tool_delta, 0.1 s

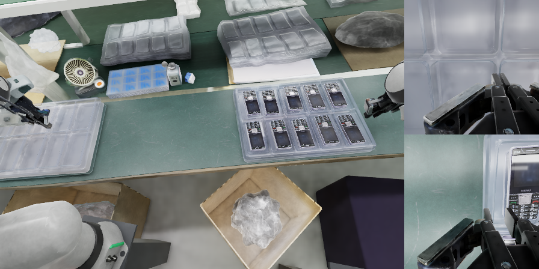R 525 620 384, 0 100 9, -100 0 -5, 24. L -671 634 410, 1 100 0, -100 1 -5, 4. Camera 705, -8 88 47, 100 9 0

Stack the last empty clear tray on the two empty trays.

R500500500500500500501 L499504509499499501496
